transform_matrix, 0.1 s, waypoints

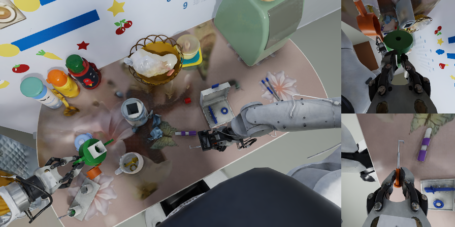R 205 -202 63, 6 55 -84, 92 -35 -17, 11. L 379 200 281, 13 -81 -58, 97 -3 25, 8. Camera 213 -20 914, 22 -14 -97, -54 -84 0
right matrix: 0.386 0.920 0.059 0.205 0.759 -0.353 0.547 -0.202 0.524 -0.167 -0.835 0.063; gripper: 0.011
left matrix: 0.216 0.968 0.127 0.379 0.591 -0.026 -0.806 0.200 -0.777 0.250 -0.577 0.281; gripper: 0.008

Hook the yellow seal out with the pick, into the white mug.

right matrix: 0.285 0.955 0.085 0.199 0.825 -0.289 0.486 -0.234 0.488 -0.068 -0.870 0.053; gripper: 0.000
left matrix: 0.214 0.967 0.134 0.379 0.592 -0.019 -0.806 0.200 -0.777 0.252 -0.577 0.281; gripper: 0.000
